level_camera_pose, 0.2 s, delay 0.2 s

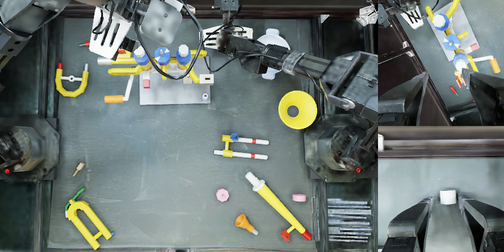R 115 843 355, -4 87 50, 100 2 4, 33. L -80 501 225, 28 96 8, -38 19 -91, 48. Camera 857, 2 100 8, 100 -2 0
R529711339496587550600502504033 L480625306528596508462519409048

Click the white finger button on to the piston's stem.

R529712339497587550600501504000 L480625306528596508462519409049
